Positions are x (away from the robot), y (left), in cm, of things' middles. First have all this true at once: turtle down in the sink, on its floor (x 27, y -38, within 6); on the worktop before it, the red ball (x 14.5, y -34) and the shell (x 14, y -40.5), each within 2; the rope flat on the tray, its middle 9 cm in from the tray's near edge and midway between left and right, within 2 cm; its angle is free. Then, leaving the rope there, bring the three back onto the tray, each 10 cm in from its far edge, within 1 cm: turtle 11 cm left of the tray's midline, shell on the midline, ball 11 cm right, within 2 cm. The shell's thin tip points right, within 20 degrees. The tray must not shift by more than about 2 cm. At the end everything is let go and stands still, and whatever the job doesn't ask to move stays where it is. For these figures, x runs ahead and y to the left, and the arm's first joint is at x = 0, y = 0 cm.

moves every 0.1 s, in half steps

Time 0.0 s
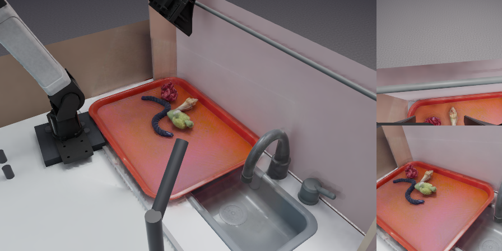C538 R497584451564569535547501412074

R493496489503502497500
R486494477505504495500
R479508468506510498500
R476536463502518508500
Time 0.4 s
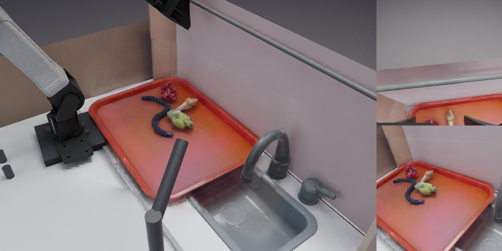C538 R496578448570562535544502410074

R477568467499528521500
R479578468499538527500
R485582465497546530500
R487586464496550532500
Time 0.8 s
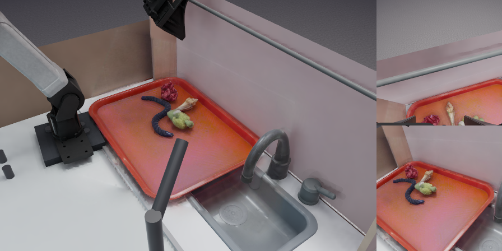C538 R495583444570566526529507404074

R488588464496552532500
R487588464496552532500
R484582463497554530500
R486578462499554529500
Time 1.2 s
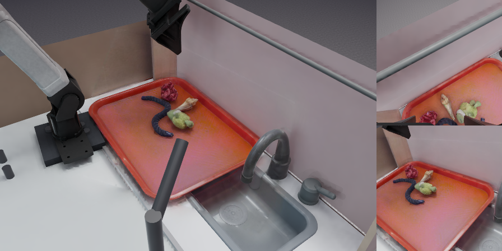C538 R495590441567573510503511401074

R486576462501554529500
R486578462501554529500
R484578463501554529500
R484578463503556528500
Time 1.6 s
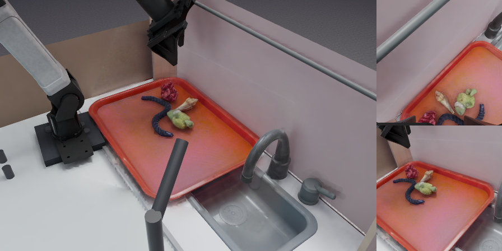C538 R495595437561579498478514403074

R482576463505554528500
R480576464505554526500
R479574466507554525500
R479574466507554527500
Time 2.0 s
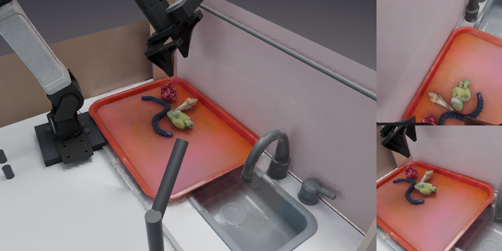C538 R495601434553584488453518413074

R479574466509554527500
R479576466509552525500
R477576469510552524500
R476574471511550526500
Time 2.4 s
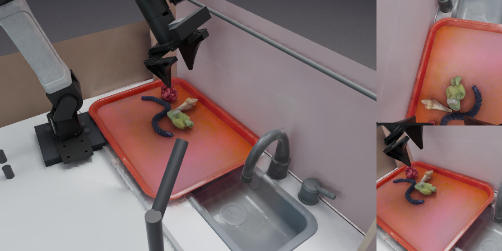C538 R496607430544588482431520430074

R474562480508536523500
R473560484510534522500
R472558487510530522500
R472560487510530522500
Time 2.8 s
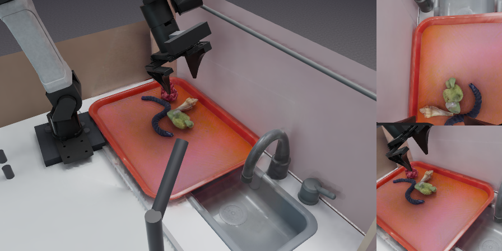C538 R497610427538590479420521444074

R471560491510526522500
R473558493512522522500
R474556494512520522500
R476556496512520522500
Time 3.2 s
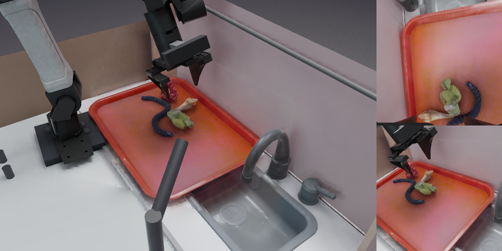C538 R497613426532592480413521455074

R477550498509516520500
R475546500506510517500
R475540500504506515500
R473538501502502516500
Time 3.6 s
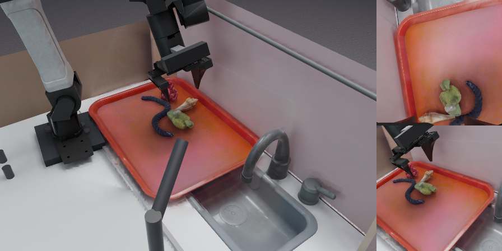C538 R498614425530593481411520460074

R473538499502502516500
R473536499502502514500
R477530500501502512500
R487516499500500506500
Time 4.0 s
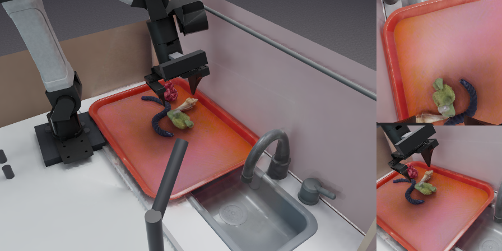C538 R495618425525595481409516461074

R494506500
R496502499
hold
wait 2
R495510497501500502500
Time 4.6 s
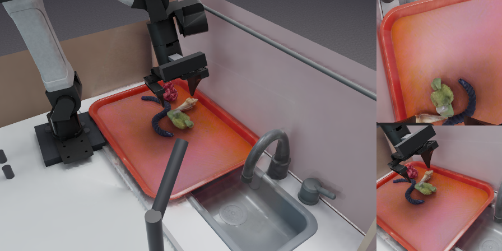C538 R494619425524595481409515461074

R493522496499500504500
R494532493499502504500
R498536492499502504500
R504538491
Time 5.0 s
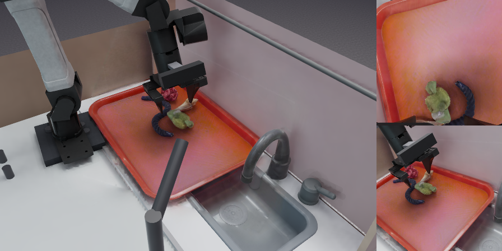C538 R493624424522596480409513462074

R508536492
R509532494
R509526494498498501500
R509520496
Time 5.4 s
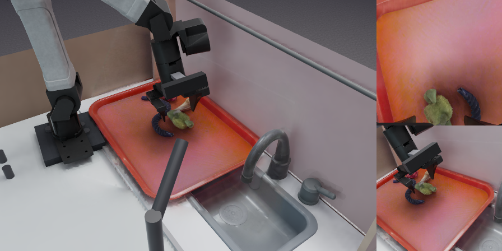C538 R495629424521596480408513463074

R509516496499498498500
R509516496
R507516496
R507518496
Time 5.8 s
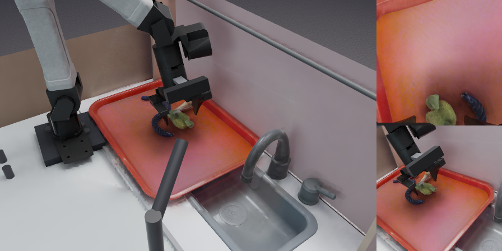C538 R497632423523595480408514463074

R505512497
R503508497
hold
hold
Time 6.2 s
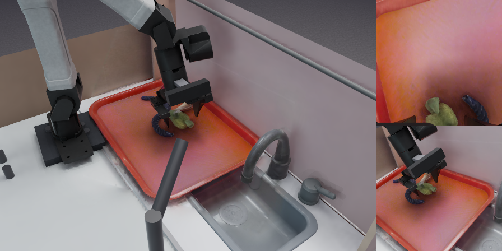C538 R497633423522595480408514463074

hold
R502502499499498498493
R499500498499498498493
R498500499500498500487
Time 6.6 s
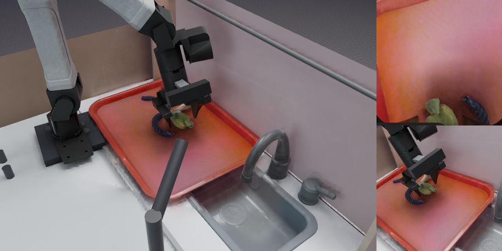C538 R497633423523595480408514462062

R500496500500498500487
R502496499499500498487
R502496501499500498487
R502496501499500498487
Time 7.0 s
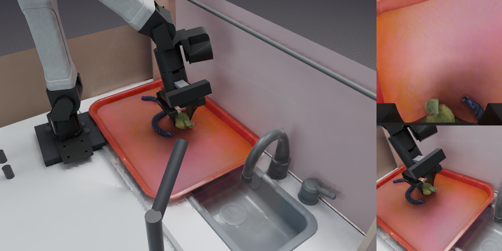C538 R497633423522595480409514462038

R502494501499500498487
R516470498502500491487
R532446496502500485487
R535428483502500483487
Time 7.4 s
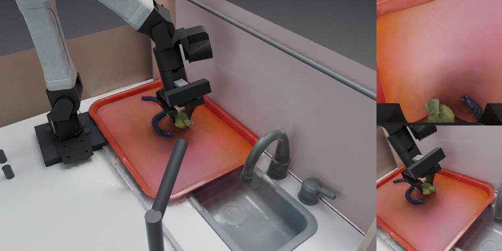C538 R497631422523595480409515462034

R538414470500500484493
R532416450498498486493
R527422439497496490493
R525438429497492495490
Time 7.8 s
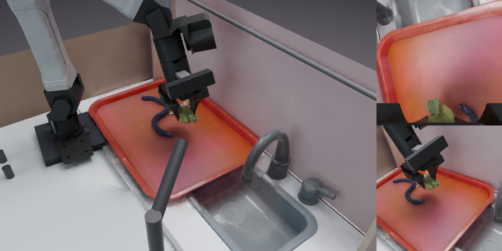C538 R500622413525594479408517465034

R524450427498488499490
R526456425498484499490
R526464425498482501490
R526474425498482501490
